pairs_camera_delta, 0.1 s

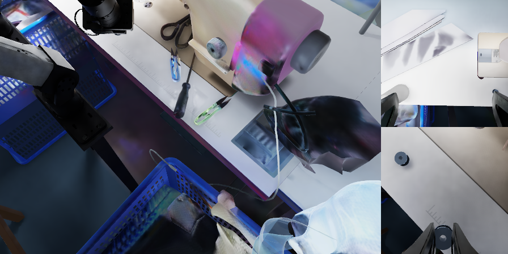R -173 -235 671, -2 -2 100, 100 1 2, 19. L -349 -583 594, 33 10 94, 73 60 -33, 98. Camera 559, -2 -45 -89

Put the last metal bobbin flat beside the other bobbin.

R: position x=-11 y=-23 z=+19 rotation rx=+1.4 ry=+0.7 rz=-3.4 grip=-5
